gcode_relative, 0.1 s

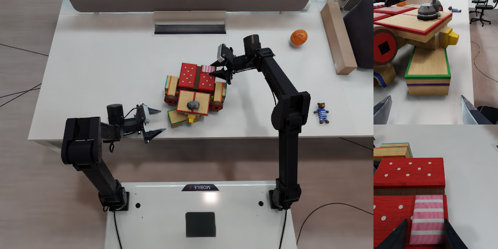R 521 -66 103, 12 86 -50, 99 -15 -3, 44. L 314 157 41, 26 -93 -26, -96 -27 1, 82. Camera -42 57 907, 36 -1 -93, -1 -100 1

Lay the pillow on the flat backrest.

T1 G91 G1 X0.0 Y0.0 Z0.0 A0.0 B0.0 C0.0 S50.4
T2 G91 G1 X0.0 Y0.0 Z0.0 A0.0 B0.0 C0.0 S82.6
